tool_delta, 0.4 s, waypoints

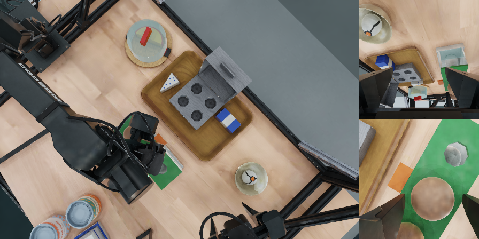R -92 604 -46, 26 96 -9, -33 0 -94, 57. L 118 569 -192, -21 87 45, -90 0 -43, 79. Camera 732, 0 100 7, 100 0 0

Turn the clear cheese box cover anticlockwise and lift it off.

R508482450502499487501 L500500500500500500501
